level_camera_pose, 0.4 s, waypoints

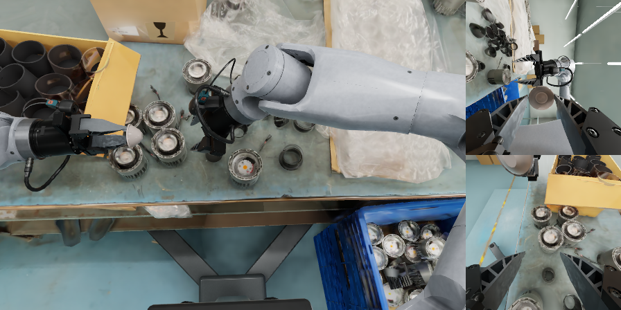R -82 621 282, -62 78 -2, -2 1 100, 57. L -198 543 244, 100 0 4, 0 -100 0, 44. Camera 777, 0 93 36, 100 0 0
R479655320438578498498501600057 L450636311600500504500400500044

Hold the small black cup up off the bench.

R487670325483599500497500600057 L450636311600500504500400500000
